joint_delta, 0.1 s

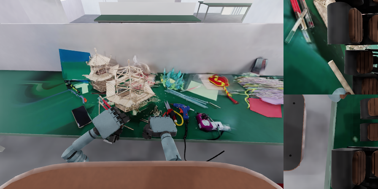R joints 99 -110 23 80 -66 -70 -107, 352 -53 28, -21 19 -96, -90 34 27, 24, tips -73 -78 104, -74 -110 111, -52 -122 109, -14 -82 62, 5 -92 53. L joints -82 -92 -86 80 -121 -65 -30, 404 93 46, 50 -16 -85, 68 -53 50, 4, tips -72 86 96, -67 102 100, -40 97 88, -12 82 61, 8 91 52. Torso joints 24. Base. Camera 57 -2 601, 72 -1 -70, -1 -100 0

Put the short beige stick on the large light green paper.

R505504495501504496502499t500500500i500500500m500500500r500500500l500500500 L497463520470516511537496t500499501i500501500m500500500r500500500l500500500
